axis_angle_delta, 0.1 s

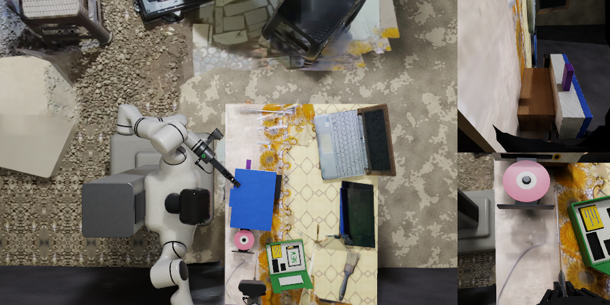R 287 -358 53, 4 18 -98, 100 -5 3, 12. L 216 45 80, 73 -68 0, 0 0 100, 35. Camera 201 215 1998, -1 -3 -100, 100 0 -1

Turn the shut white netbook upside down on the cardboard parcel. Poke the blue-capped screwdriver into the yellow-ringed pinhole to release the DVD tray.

right position: 0.0 -1.4 -2.6; rotation: -0.18 0.94 -0.29 1.6; gripper: 0.0
left position: 0.1 0.1 0.0; rotation: -0.28 0.09 0.95 0.3; gripper: 2.1
